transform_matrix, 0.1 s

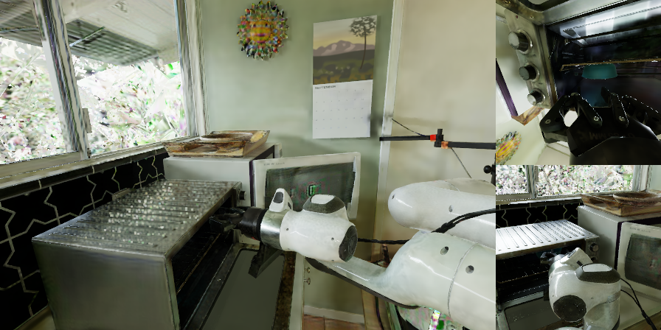R 546 156 208, 97 -23 -6, 23 97 8, 54. Camera 239 661 476, 37 -90 -22, -93 -37 -4
matrix: -0.036 0.233 0.972 0.546 0.094 0.969 -0.229 0.156 -0.995 0.083 -0.057 0.208; gripper: 0.054

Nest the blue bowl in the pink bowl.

matrix: -0.045 0.234 0.971 0.575 0.100 0.968 -0.228 0.151 -0.994 0.087 -0.067 0.205
